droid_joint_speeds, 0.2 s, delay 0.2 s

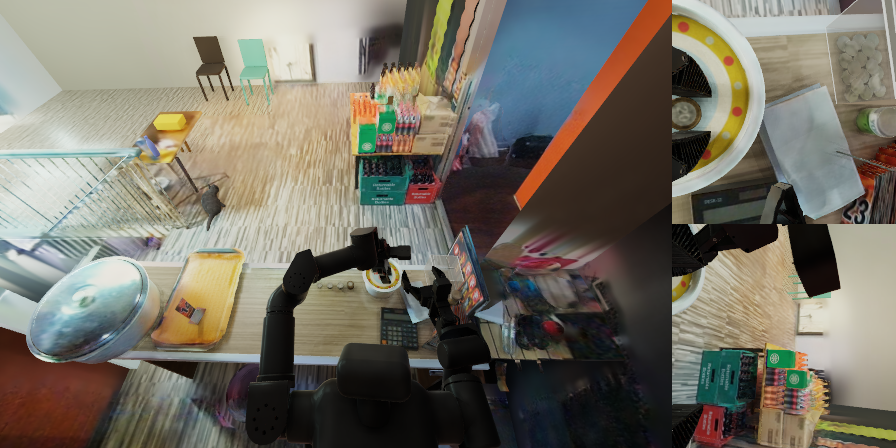R joints 2 -8 -11 -159 -21 77 0, 478 -222 219, 96 14 -25, 15 -99 1, 105. L joints -103 3 -103 -70 52 45 -53, 495 -124 113, -6 -34 -94, -98 18 0, 29. Camera -42 60 1149, 62 3 -78, 1 -100 -3

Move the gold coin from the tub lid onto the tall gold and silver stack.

[0.00, 0.00, 0.00, 0.00, 0.00, 0.00, 0.00, 0.00, -0.17, 0.34, 0.03, -0.34, 0.07, 0.10, -0.01, 0.76]
